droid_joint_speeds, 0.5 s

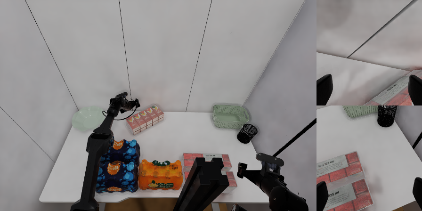R joints -33 25 -41 12 65 -14, 141 -346 273, 69 -20 -70, -31 -95 -3, 99. L joints -5 147 -138 -17 46 -12, 641 201 92, 58 -26 -77, 12 -91 40, 90. Camera -115 51 891, 70 -2 -72, 0 -100 3

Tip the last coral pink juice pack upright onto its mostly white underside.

[0.00, 0.00, 0.00, 0.00, 0.00, 0.00, 0.00, -0.04, 0.07, 0.26, -0.07, -0.25, 0.03, 0.10]
